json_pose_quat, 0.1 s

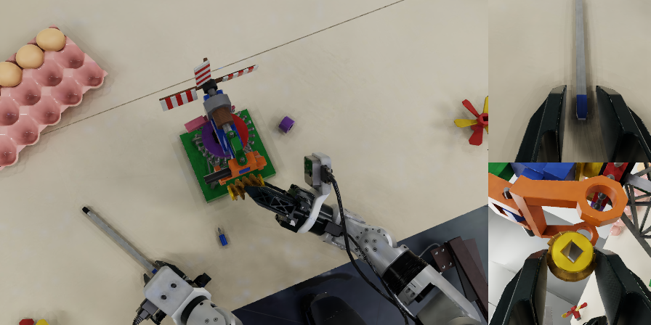R 300 -11 110, 60 72 35, 49 2 -87, 32. L 242 166 16, 75 44 -49, 51 -86 0, 23. Camera 141 53 829, 26 -9 -96, -33 -94 0
{"right": {"position": [0.300, -0.011, 0.110], "rotation": [0.708, -0.562, 0.090, -0.417], "gripper": 0.032}, "left": {"position": [0.242, 0.166, 0.016], "rotation": [0.133, -0.834, -0.227, -0.486], "gripper": 0.023}}

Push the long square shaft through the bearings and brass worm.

{"right": {"position": [0.300, -0.011, 0.109], "gripper": 0.001}, "left": {"position": [0.248, 0.170, 0.011], "rotation": [0.131, -0.835, -0.228, -0.483], "gripper": 0.022}}
